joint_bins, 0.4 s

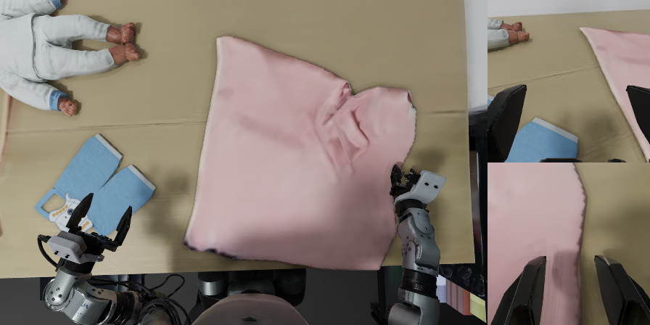R joints -8 -53 -4 17 58 24 1, 288 -396 32, 74 -23 -63, -30 -95 -1, 36. L joints -6 23 65 -37 -4 58 -81, 220 291 177, 90 -32 -29, -32 -95 6, 82. Camera 301 4 713, 1 2 -100, 0 -100 -2

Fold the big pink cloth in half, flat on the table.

123 133 133 139 122 121 132 111 128 128 128 128 128 128 128 255
